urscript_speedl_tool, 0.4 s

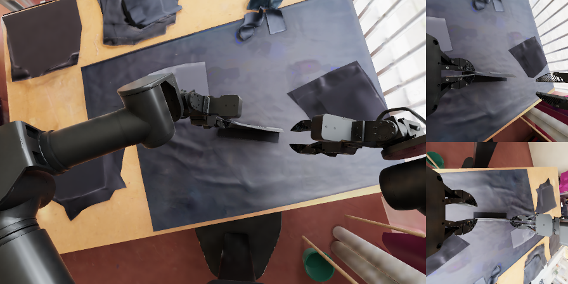R 168 627 82, -50 86 10, 11 -5 99, 35. L -34 689 152, 40 91 1, -10 6 -99, 9. Camera 815, -11 99 11, 99 11 0

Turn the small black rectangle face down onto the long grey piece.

speedl(in_tool([0.000, 0.001, -0.001, 0.00, 0.00, 0.00]), a=5) # right
rq_move(168) # right
speedl(in_tool([0.000, 0.000, 0.000, 0.00, 0.00, 0.00]), a=5) # left
rq_move(255) # left
